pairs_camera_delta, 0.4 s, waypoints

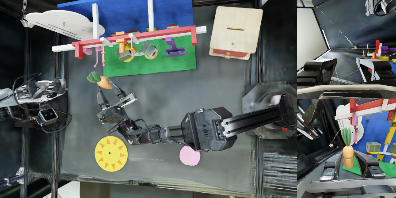R -158 -52 761, -50 -87 3, 85 -50 -17, 37. L -270 -45 618, 74 -11 -66, 64 -20 75, 40. Camera 875, -23 -5 -97

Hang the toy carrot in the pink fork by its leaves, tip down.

R: position x=-5 y=-18 z=+3 rotation rx=+1.6 ry=-3.2 rz=+0.2 grip=-37 | L: position x=+0 y=+0 z=-1 rotation rx=+0.1 ry=+0.0 rz=+0.0 grip=+1
